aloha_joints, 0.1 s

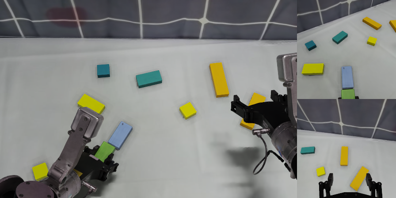R joints -7 17 -1 -125 25 62 -7, 462 -219 159, 79 14 -60, 16 -99 -2, 71. L joints 3 37 34 -119 -43 47 20, 383 97 44, 61 -34 -71, -49 -87 0, 30. Camera 117 -6 852, 45 0 -90, 1 -100 0
[0.059, 0.654, 0.587, -2.072, -0.743, 0.812, 0.357, 0.42, -0.118, 0.302, -0.016, -2.182, 0.441, 1.086, -0.130, 1.00]

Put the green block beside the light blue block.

[0.060, 0.654, 0.600, -2.053, -0.733, 0.793, 0.348, 0.25, -0.118, 0.302, -0.016, -2.182, 0.441, 1.086, -0.130, 1.00]
